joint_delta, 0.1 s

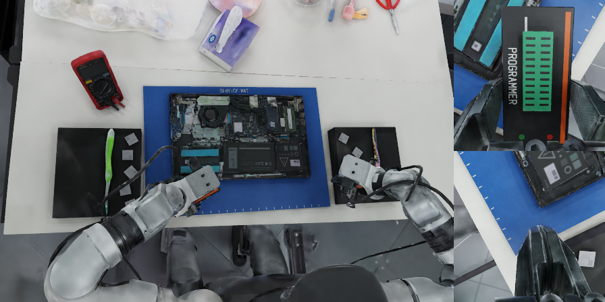R joints -61 -99 55 -22 52 38 50, 238 -204 111, 17 38 -91, 91 -41 0, 0. L joints -85 91 -85 -36 -82 47 -9, 214 128 79, 17 -37 -91, -87 -49 4, 56. Camera 150 200 858, 20 -20 -96, -3 -98 19

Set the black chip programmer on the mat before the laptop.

L476421509497507519512459
